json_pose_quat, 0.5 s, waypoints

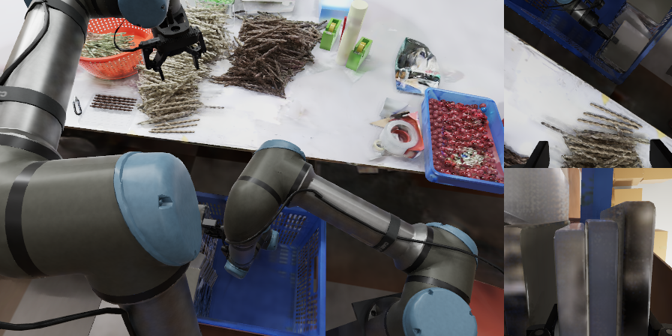R 486 180 -315, 39 91 -13, 5 12 99, 66. L 656 115 300, 0 0 -100, -27 96 0, 88. Camera 11 48 844, 52 -10 -85, -18 -98 0
{"right": {"position": [0.486, 0.180, -0.315], "rotation": [0.135, 0.152, 0.734, 0.647], "gripper": 0.066}, "left": {"position": [0.656, 0.115, 0.300], "rotation": [0.002, 0.134, -0.991, -0.001], "gripper": 0.088}}

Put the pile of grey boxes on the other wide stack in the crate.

{"right": {"position": [0.489, 0.184, -0.315], "rotation": [0.112, 0.169, 0.837, 0.509], "gripper": 0.087}}
